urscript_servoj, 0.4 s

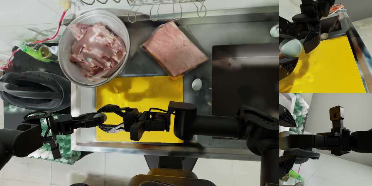R joints -34 -21 85 -114 -17 7 5, 189 287 364, 0 100 -8, 97 2 24, 59. L joints 147 62 108 -126 -76 -29 48, 190 291 362, 14 -84 -52, 19 54 -82, 41. Camera 299 7 1081, -1 16 -99, 1 -99 -16
servoj([-0.5984, -0.3721, 1.4780, -1.9819, -0.2973, 0.1296, 0.0899]) # right
rq_move(112) # right
servoj([2.5659, 1.0741, 1.8885, -2.1926, -1.3281, -0.4995, 0.8302]) # left
rq_move(155) # left

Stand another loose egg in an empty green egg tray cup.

servoj([-0.6016, -0.4015, 1.4744, -2.0258, -0.3053, 0.1450, 0.0877]) # right
rq_move(104) # right
rq_move(170) # left
